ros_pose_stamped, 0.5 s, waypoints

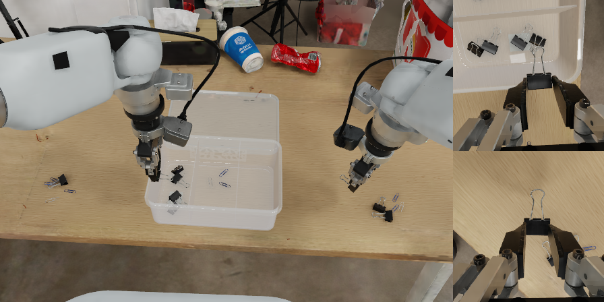R 606 -268 90, 14 4 -99, 76 -65 8, 24. L 593 137 122, 1 0 -100, -100 4 -1, 24. Camera 8 -15 865, 66 1 -75, 4 -100 1
right_pose: {position: {x: 0.6064, y: -0.2684, z: 0.0902}, orientation: {x: 0.905, y: 0.418, z: 0.074, w: 0.012}}
right_gripper: {position: 0.0239}
left_pose: {position: {x: 0.5933, y: 0.1369, z: 0.1224}, orientation: {x: -0.694, y: 0.720, z: -0.002, w: 0.002}}
left_gripper: {position: 0.0240}

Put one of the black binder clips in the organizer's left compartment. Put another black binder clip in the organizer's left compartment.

right_pose: {position: {x: 0.6101, y: -0.2164, z: 0.1053}, orientation: {x: 0.900, y: 0.423, z: 0.107, w: 0.013}}
right_gripper: {position: 0.0000}
left_pose: {position: {x: 0.5888, y: 0.1070, z: 0.0649}, orientation: {x: -0.695, y: 0.719, z: -0.001, w: 0.001}}
left_gripper: {position: 0.0000}
